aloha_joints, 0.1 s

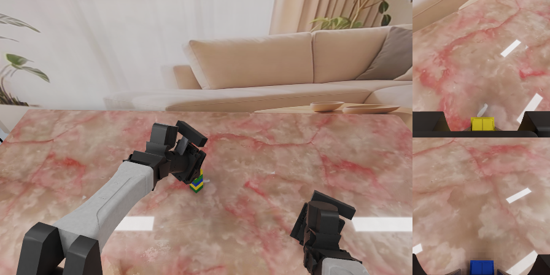R joints -7 92 40 8 18 16, 362 -306 16, 65 -39 -66, -51 -86 0, 50. L joints -16 122 100 -22 22 20, 517 28 94, 54 -53 -65, -70 -71 1, 28. Camera 92 -17 709, 68 1 -73, 1 -100 0
[-0.273, 2.134, 1.748, -0.392, 0.379, 0.345, 0.37, -0.114, 1.598, 0.694, 0.137, 0.315, 0.285, 0.67]

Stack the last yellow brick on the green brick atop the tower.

[-0.273, 2.185, 1.737, -0.431, 0.379, 0.346, 0.23, -0.114, 1.598, 0.694, 0.137, 0.316, 0.285, 0.68]
